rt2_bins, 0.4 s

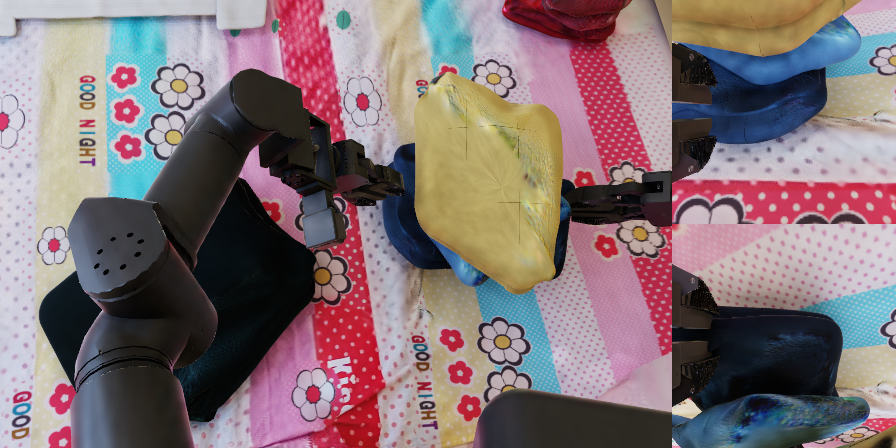R 477 -371 67, 20 61 -76, 23 73 64, 11. L 510 -58 50, 3 -70 -71, -2 71 -70, 13. Camera 140 197 899, 34 -18 -92, -7 -98 17

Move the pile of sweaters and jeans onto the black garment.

0 128 128 128 128 128 128 255 128 120 121 128 130 129 212
